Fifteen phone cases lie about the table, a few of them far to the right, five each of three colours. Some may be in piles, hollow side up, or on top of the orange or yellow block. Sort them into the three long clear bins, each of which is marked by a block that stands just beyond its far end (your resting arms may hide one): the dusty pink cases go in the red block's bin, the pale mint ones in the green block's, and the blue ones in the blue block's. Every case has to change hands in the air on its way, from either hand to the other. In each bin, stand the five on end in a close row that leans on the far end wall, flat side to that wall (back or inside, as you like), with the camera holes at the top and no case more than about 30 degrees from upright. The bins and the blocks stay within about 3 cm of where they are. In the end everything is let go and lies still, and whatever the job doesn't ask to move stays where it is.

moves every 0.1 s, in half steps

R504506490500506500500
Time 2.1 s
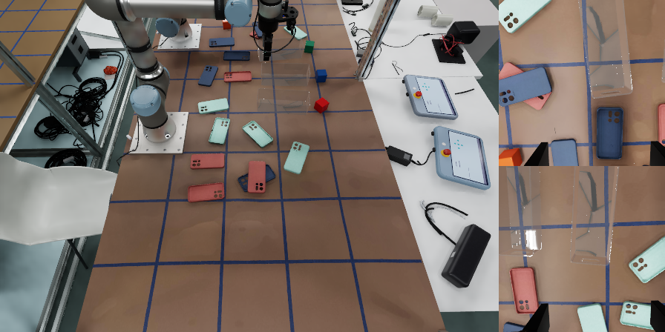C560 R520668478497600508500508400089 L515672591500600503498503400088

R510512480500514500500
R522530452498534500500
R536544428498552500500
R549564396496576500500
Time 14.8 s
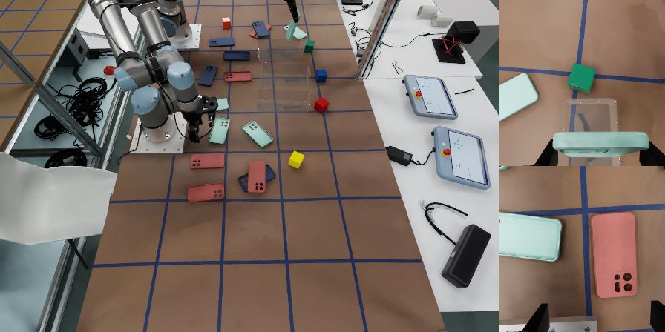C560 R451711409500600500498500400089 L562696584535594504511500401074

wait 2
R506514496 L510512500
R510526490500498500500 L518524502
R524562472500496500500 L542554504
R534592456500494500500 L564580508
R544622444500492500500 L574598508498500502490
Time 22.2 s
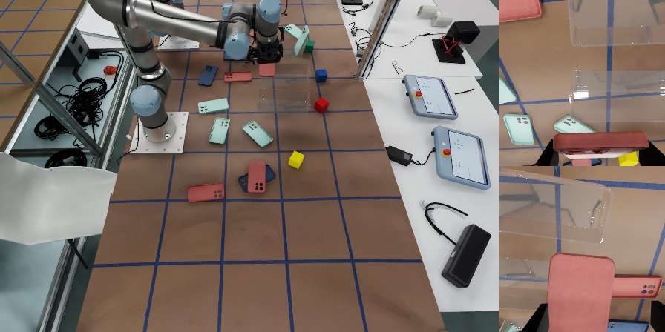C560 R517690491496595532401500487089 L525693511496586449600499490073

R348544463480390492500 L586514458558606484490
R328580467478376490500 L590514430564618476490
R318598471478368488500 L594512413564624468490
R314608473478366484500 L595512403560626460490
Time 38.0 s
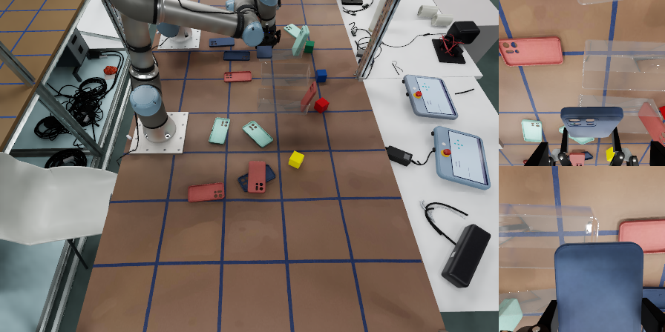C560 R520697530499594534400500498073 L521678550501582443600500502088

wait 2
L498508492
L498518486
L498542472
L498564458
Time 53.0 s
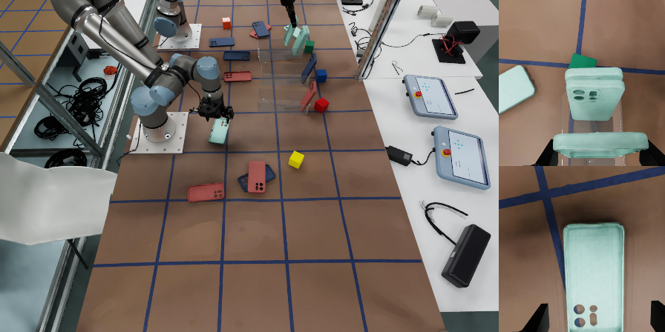C560 R467733441500600500401500517089 L562704584532595504510500401074

R494600468 L568598508500500498490
R494590478 L556592506
R496570488 L540572504
R498552494 L528556504
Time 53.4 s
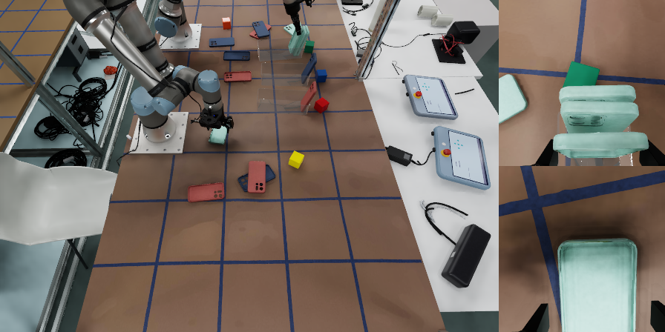C560 R466744437500600500401500517089 L569715585533594504510500401074

R498534498500500500462 L518538502
R500520500500500500462 L510524502
R500510500500500500462 L506514500500500500515
R500506500 L504508500500500500515
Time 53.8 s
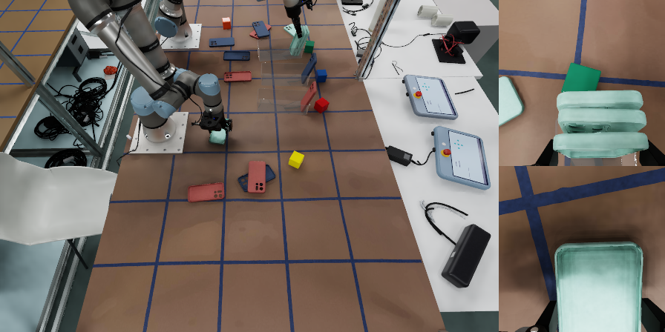C560 R466747437500600500401500517074 L570718585533594504510500401074

R500490500500500500475 L496492498500500500515
R496470502500500500478 L486478498500500500515
R496432502500500500478 L462440496500498502513
R500396500500500500478 L440404492500494504500
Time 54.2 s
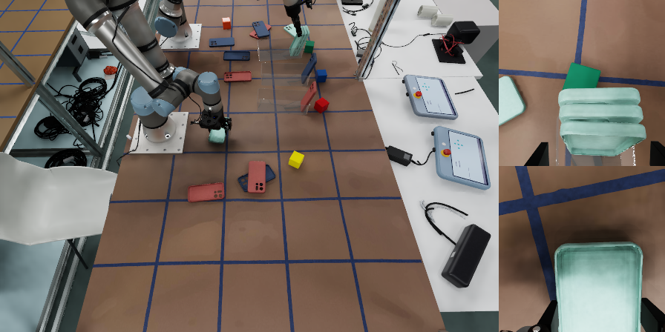C560 R465745437500600500401500517073 L570716585534594504510500401088

R510358520502498500490 L410380476496470520500
R522332538504498500490 L388366463492446536500
R546342582508494498490 L378370447484418550500
R567360620512494498490 L372378435476400560500
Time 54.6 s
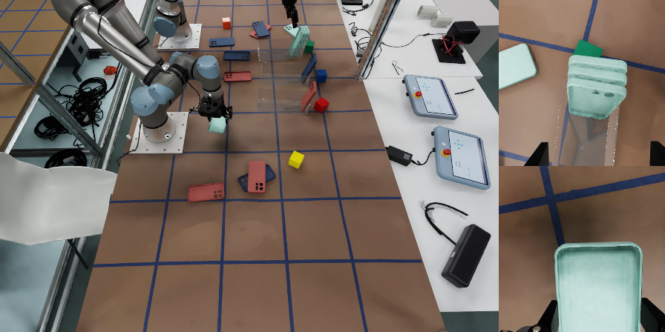C560 R468726441500600502401500516073 L557701581520598505529499404088

R585390654516492498490 L370388427466386564500
R597414675518490498490 L370396421458380566500
R605432687520490498490 L372400417448376562500
R609440693520488498490 L374404415440374556500
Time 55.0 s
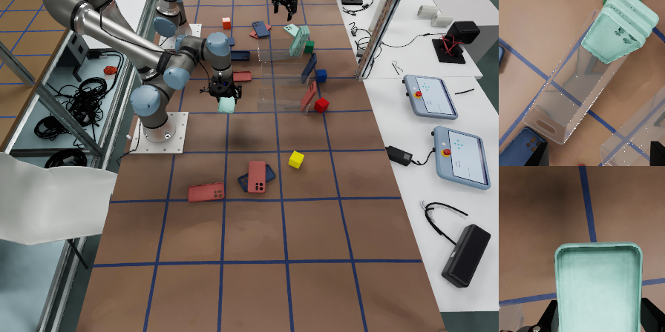C560 R480715461501600509401500512073 L542688572494599491571498430088

R611446697520488498490 L377412409434376546500
R613448697520488498490 L381418405428376538500
R613450699522490498490 L395440405432390528500
R611450699522490498490 L407458407438400520500
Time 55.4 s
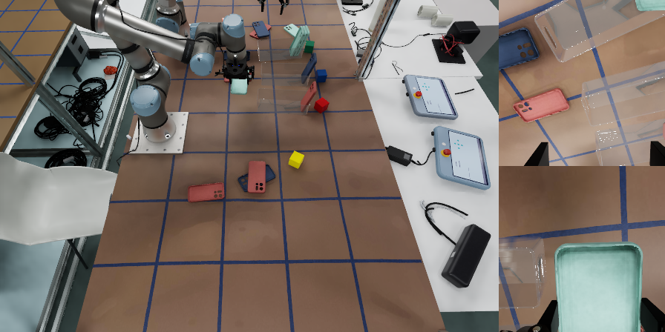C560 R493708484502599517400500507073 L528679561491591460597498474088

R611450699522490500490 L434482422452428512500
R611450699522488500490 L454502436466450508500
R611452695520488500490 L472508458480470504500
R609452691520488500490 L486510474490484502500
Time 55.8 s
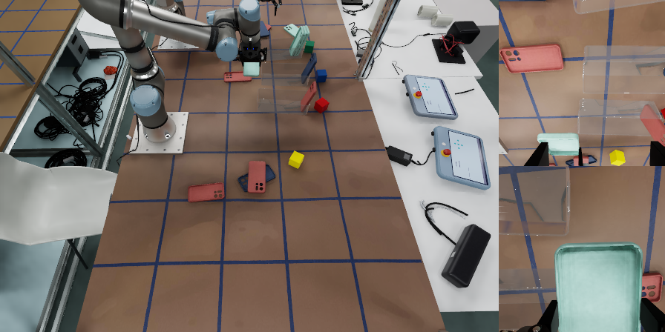C560 R505703504501597525400500503073 L521677553499583445600500498088

R597458671518490500490 L492506486496492500500
R585464654516492500490 L496504492
R565472620512494500490 L498502496
R548478590510496500490
